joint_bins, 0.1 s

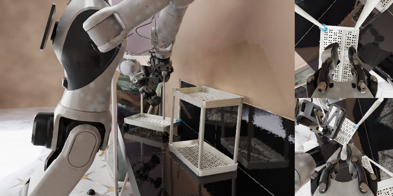R joints -136 63 144 -123 28 15 25, 337 34 301, 24 52 -82, 91 -42 0, 10. L joints 30 -24 -1 -130 34 18 -35, 324 116 159, 42 -46 -78, -78 -62 -6, 22. Camera -169 -1154 448, 33 93 -19, 94 -33 0

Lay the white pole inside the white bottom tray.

126 131 128 139 120 107 130 0 141 134 131 127 135 133 166 47
